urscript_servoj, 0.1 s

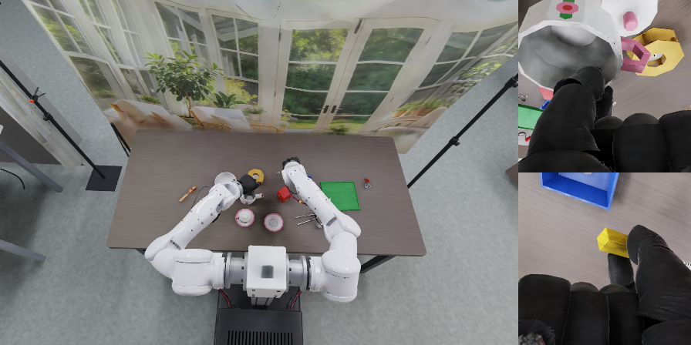R joints -47 -70 36 -72 -64 21 49, 585 -135 105, -2 25 -97, -95 31 10, 9, tips 17 -132 190, 17 -154 186, -3 -123 118, 10 -123 107, 24 -121 99. L joints 71 -53 -50 -107 52 -4 -36, 445 52 154, -12 -40 -91, 97 -25 -2, 1, tips -11 136 189, -14 145 187, -28 122 116, -12 121 111, 6 120 103. Camera -155 36 1408, 49 -1 -87, 2 -100 2
servoj([-0.8209, -1.2189, 0.6351, -1.2529, -1.1148, 0.3682, 0.8594]) # right
rq_move(229) # right
set_thumb([0.017, -0.132, 0.190]) # right
set_index([0.017, -0.154, 0.186]) # right
set_middle([-0.003, -0.123, 0.118]) # right
set_ring([0.010, -0.123, 0.107]) # right
set_little([0.024, -0.121, 0.099]) # right
servoj([1.2425, -0.9227, -0.8779, -1.8659, 0.9141, -0.0734, -0.6231]) # left
rq_move(252) # left
set_thumb([-0.011, 0.136, 0.189]) # left
set_index([-0.014, 0.145, 0.187]) # left
set_middle([-0.028, 0.122, 0.116]) # left
set_ring([-0.012, 0.121, 0.111]) # left
set_little([0.006, 0.120, 0.103]) # left

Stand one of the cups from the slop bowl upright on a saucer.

servoj([-0.7877, -1.1931, 0.5964, -1.3010, -1.1191, 0.2779, 0.9333]) # right
rq_move(255) # right
set_index([0.017, -0.155, 0.186]) # right
servoj([1.2162, -0.9405, -0.8383, -1.8634, 0.8993, -0.1657, -0.6269]) # left
rq_move(255) # left
set_index([-0.015, 0.145, 0.187]) # left
